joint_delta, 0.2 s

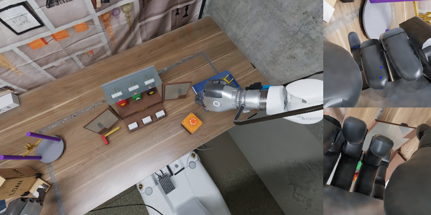R joints -59 -69 18 -130 -66 58 24, 482 -262 253, 65 -36 -67, -48 -88 -1, 42, tips -53 -133 240, -50 -187 240, -11 -127 172, 11 -127 167, 23 -134 139. L joints 84 67 -23 -86 108 -33 38, 464 538 94, 62 48 -62, 64 -76 6, 51, tips -78 135 221, -77 198 222, -32 148 128, -13 151 125, 2 166 111. Camera 351 12 776, 29 -16 -94, -47 -88 0

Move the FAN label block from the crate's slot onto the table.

R500500500500500500500502t500500500i500501500 L500504520499526523509503t500500500i500500500
